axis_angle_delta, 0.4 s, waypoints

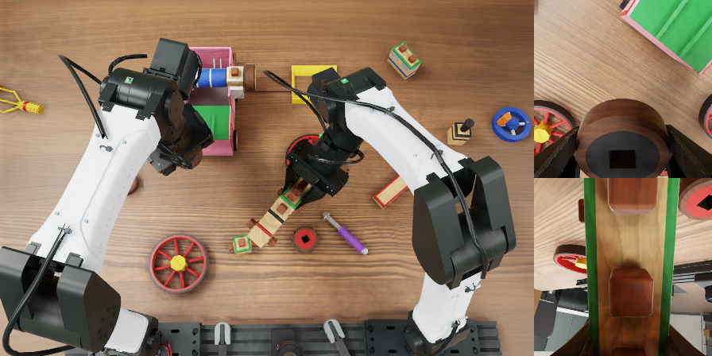R 242 -21 138, -45 53 -72, -65 -75 -14, 31. L 311 162 185, 11 -4 -99, 59 -80 9, 51. Camera 20 23 905, 32 0 -95, -2 -100 -1

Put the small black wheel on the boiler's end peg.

right position: -0.8 1.1 -0.1; rotation: 0.44 0.73 -0.52 14.0; gripper: 0.0
left position: -2.0 -5.4 4.0; rotation: -0.15 -0.88 0.44 2.6; gripper: 1.0
